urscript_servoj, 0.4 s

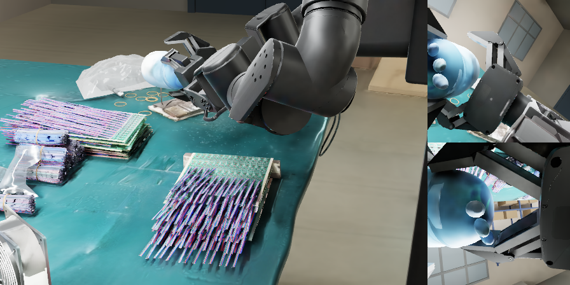R joints -20 -44 74 -108 42 26 -24, 410 -23 172, 81 59 -3, 10 -9 99, 107. L joints -1 42 -52 -114 -36 9 11, 366 -1 174, 74 -66 -12, -41 -30 -86, 72. Camera -139 1218 561, 30 -87 -38, -94 -33 0
servoj([-0.3530, -0.7682, 1.2869, -1.8920, 0.7365, 0.4513, -0.4199]) # right
rq_move(0) # right
servoj([-0.0120, 0.7285, -0.9045, -1.9892, -0.6291, 0.1562, 0.1872]) # left
rq_move(82) # left

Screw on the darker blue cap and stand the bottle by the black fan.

servoj([-0.3266, -0.8074, 1.2905, -1.9312, 0.7443, 0.4597, -0.4406]) # right
rq_move(1) # right
servoj([-0.0120, 0.7275, -0.9032, -1.9892, -0.6273, 0.1526, 0.1891]) # left
rq_move(181) # left
